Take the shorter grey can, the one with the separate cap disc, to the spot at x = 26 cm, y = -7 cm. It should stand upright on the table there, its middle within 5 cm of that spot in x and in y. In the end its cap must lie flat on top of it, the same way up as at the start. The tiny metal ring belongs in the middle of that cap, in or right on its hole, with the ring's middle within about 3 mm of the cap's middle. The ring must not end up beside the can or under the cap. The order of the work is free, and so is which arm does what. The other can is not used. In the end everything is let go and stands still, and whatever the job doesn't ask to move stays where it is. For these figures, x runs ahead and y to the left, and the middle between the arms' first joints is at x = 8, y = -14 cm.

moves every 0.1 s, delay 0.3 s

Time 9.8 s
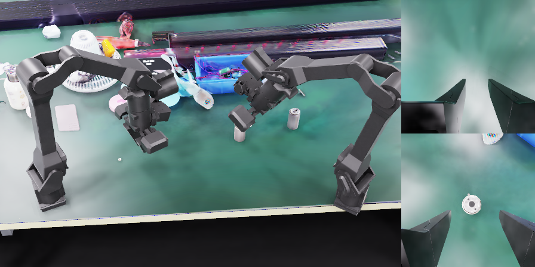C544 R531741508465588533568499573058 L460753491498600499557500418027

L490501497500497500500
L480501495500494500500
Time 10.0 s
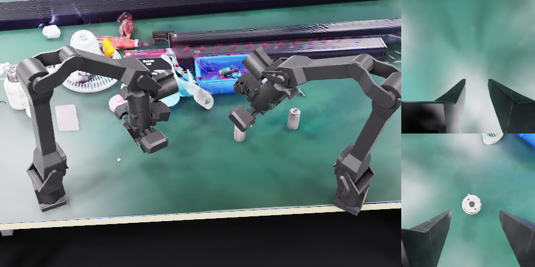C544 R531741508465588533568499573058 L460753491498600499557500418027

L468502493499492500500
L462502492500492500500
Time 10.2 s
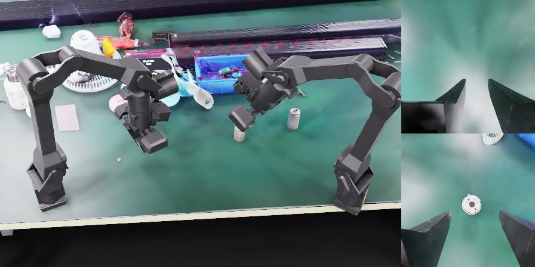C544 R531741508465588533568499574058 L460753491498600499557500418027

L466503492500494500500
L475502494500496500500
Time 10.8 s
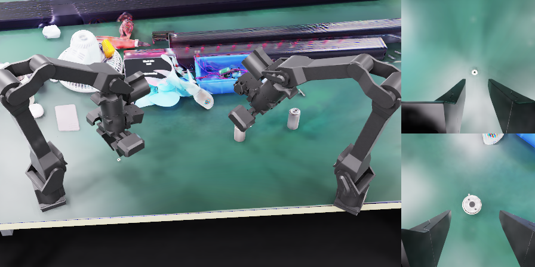C544 R531741508465588533568499574058 L443754487498600498567500426027

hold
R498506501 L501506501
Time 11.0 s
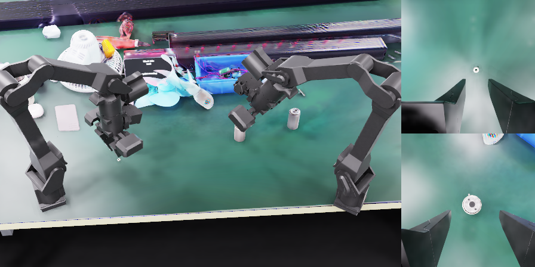C544 R531741508465588533568499574058 L443754487498600498567500426027

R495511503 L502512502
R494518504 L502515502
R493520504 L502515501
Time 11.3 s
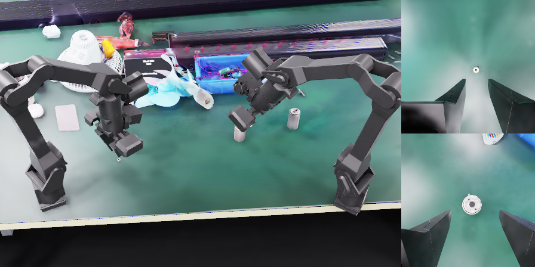C544 R531741508465588533568499574058 L443754487498600498567500426027

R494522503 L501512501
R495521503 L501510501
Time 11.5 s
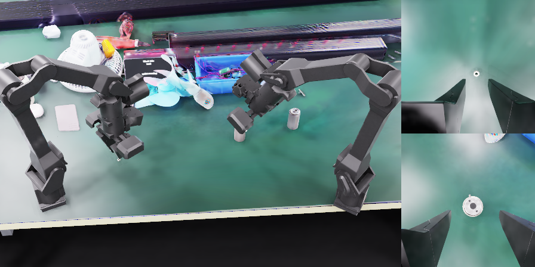C544 R530744509465588533567499574058 L443757488498600498567500426027

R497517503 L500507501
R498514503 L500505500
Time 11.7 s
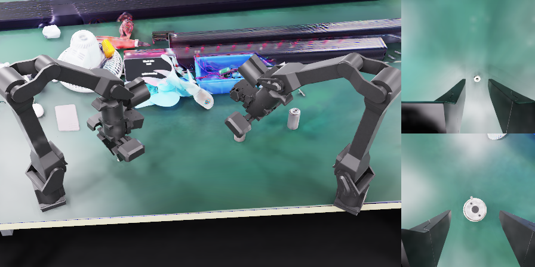C544 R529748509465588532567499574058 L443759488498600498567500426027

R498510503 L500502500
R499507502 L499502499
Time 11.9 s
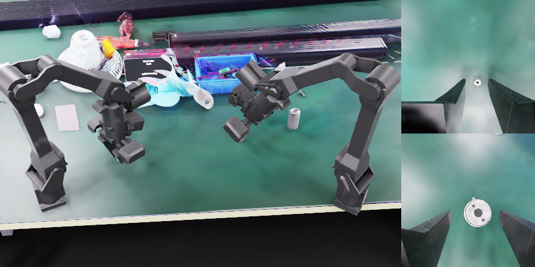C544 R528752510465588532567500574058 L444761488498600498567500426027

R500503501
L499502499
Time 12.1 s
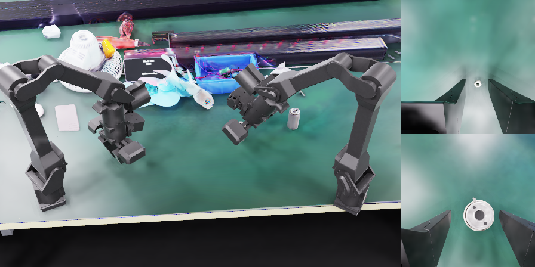C544 R527755510465588532567500574058 L444761488498600498567500426027

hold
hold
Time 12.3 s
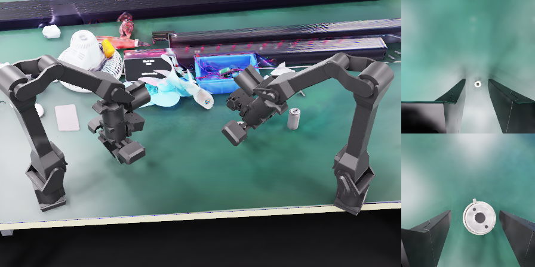C544 R527756510465588532567500574058 L444761488498600498567500426027

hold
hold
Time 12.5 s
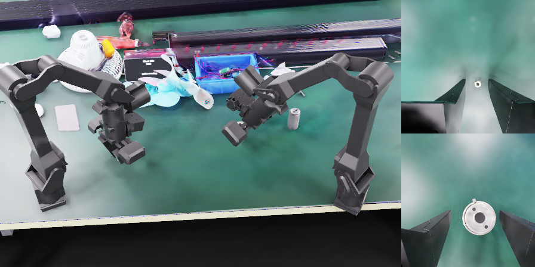C544 R527756510465588532567500574058 L444761488499600498567500426027

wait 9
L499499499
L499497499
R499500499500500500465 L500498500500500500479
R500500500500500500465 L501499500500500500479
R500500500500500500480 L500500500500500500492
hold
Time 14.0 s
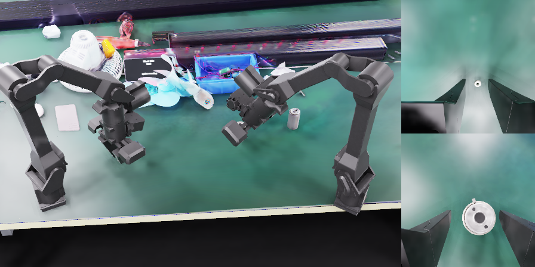C544 R527756510465588532567500574051 L443761488498600498567500426020

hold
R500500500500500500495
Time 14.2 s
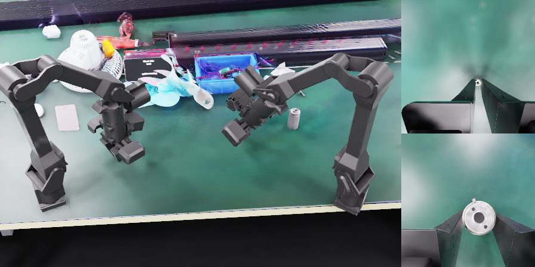C544 R527756510465588532567499574028 L443761488498600498567500426005

R500496500500500500505 L500492500500499500500
R500492500 L500485500500497500500
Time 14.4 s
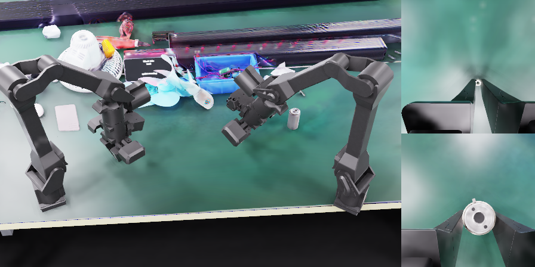C544 R527756510465588532567500574028 L444761488498600498567500426005

R498486500 L499471504500496500500
R496482500 L498462508500496500500
R491483498 L498465512501496499500
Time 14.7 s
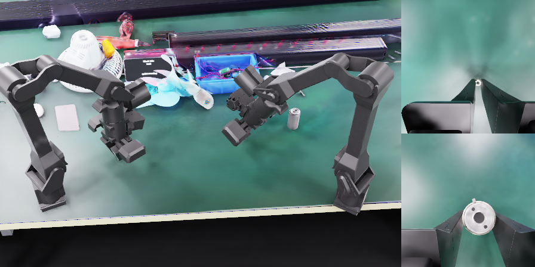C544 R527756510465588532567500574028 L444759488499600499568500426005

R485486496 L496474512500497500500
R483492496 L498487508
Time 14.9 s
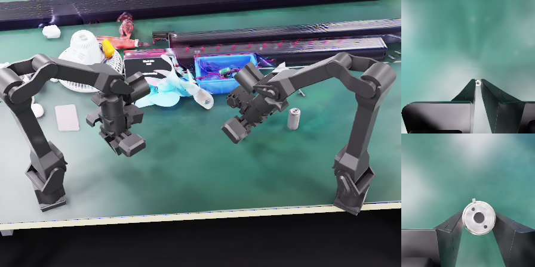C544 R527753510465588532567500574028 L444753489498600498570500429005

R485497496 L499495503
R493500498
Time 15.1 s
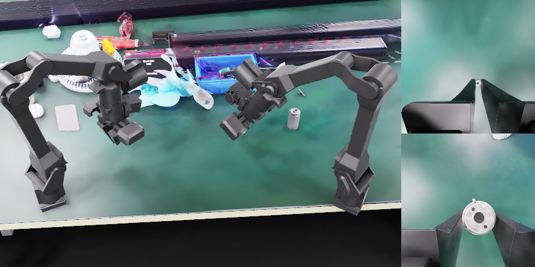C544 R525750510465588532567500574028 L443746491498600498572500431005

R497499500
hold
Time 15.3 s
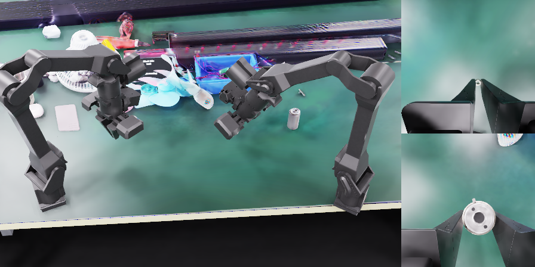C544 R522748509465588532567500574028 L442744493498600498572500431005

hold
hold
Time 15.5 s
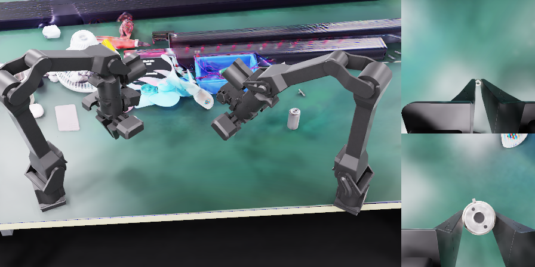C544 R520749508465588532567500574028 L443744493498600498572500431005

hold
R491499496500496500500
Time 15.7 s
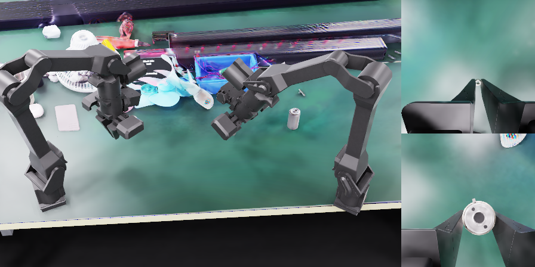C544 R520749508465588532567500574028 L443744493498600498572500431005

R482499494500493500500
R471499490500491500500
R465499489500491501500
R457499487500491501500
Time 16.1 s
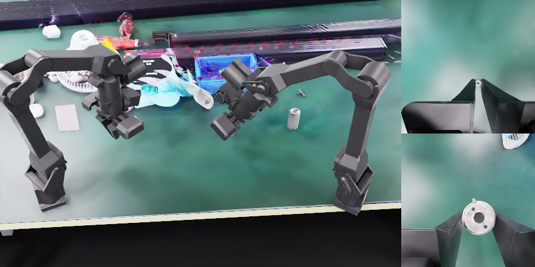C544 R518748508464588532566499576028 L443744493498600498572500431005

R452499485500491500500
R450499484500491500500
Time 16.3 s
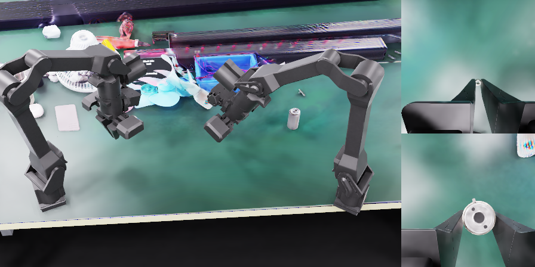C544 R512748506463588529560499580028 L443744493498600498572500431005

R451499484500491500500
R459505487500491500500
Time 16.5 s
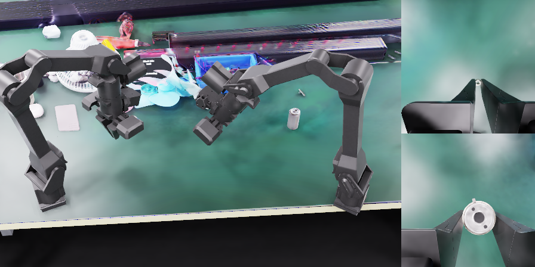C544 R503748503460588526555500584028 L442744493498600498572500431005

R466510489500491500500
R481517494500492500500
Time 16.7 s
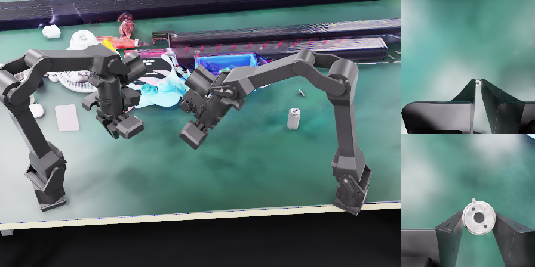C544 R493748499459588524549500587028 L442744493498600498572500431005

R490519497500493500500
R497514499500497500500
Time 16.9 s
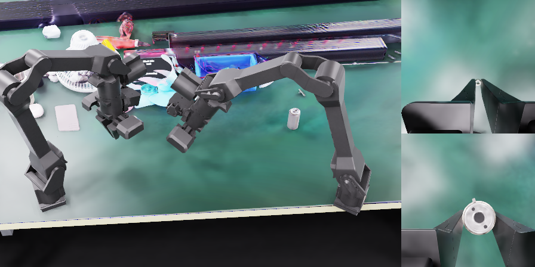C544 R485750497458588521544500590028 L442744493498600498572500431005

R499509499
R500502500
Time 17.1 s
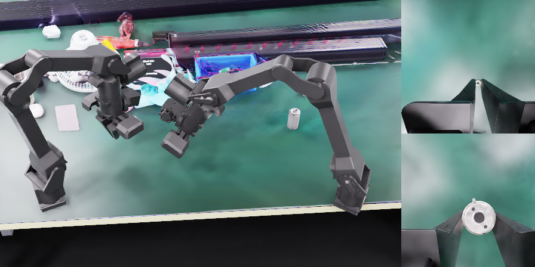C544 R482753496456588519539500592028 L442744493498600498572500431005

R500501500
hold
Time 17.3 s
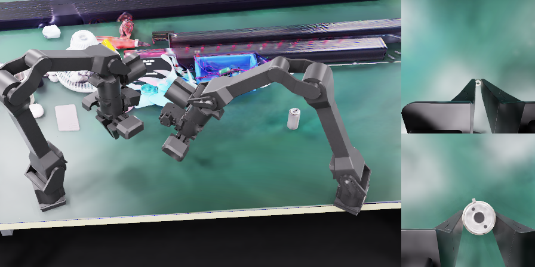C544 R482756496456588518538500593028 L442744493498600498572500431005

hold
R500501500500500500526
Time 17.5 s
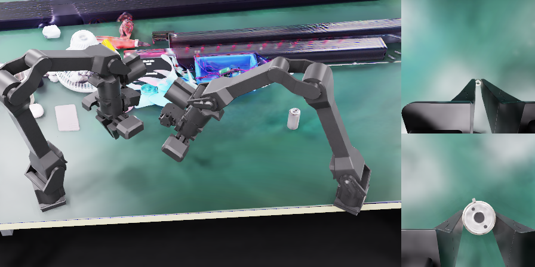C544 R482756496456588518538500593028 L442744493498600498572500431005

R500501500500500500526
R501501500500500500517
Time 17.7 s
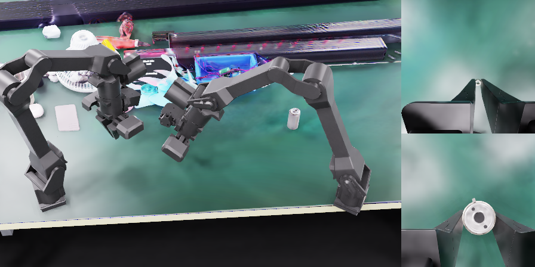C544 R482756496456588518538500593028 L442744493498600498572500431005

hold
hold
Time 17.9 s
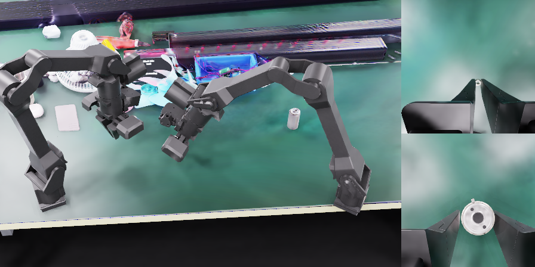C544 R482756496456588518538500593037 L442744493498600498572500431005

hold
hold
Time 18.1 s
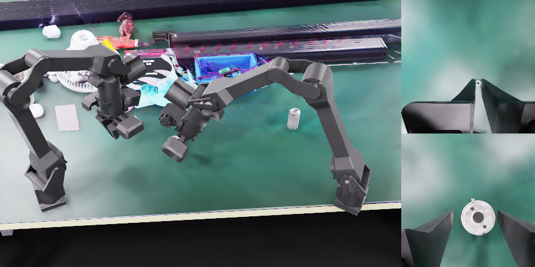C544 R482756496456588518538500593053 L442744493498600498572500431005

R504492499
R509486497
R517476493
R524470490
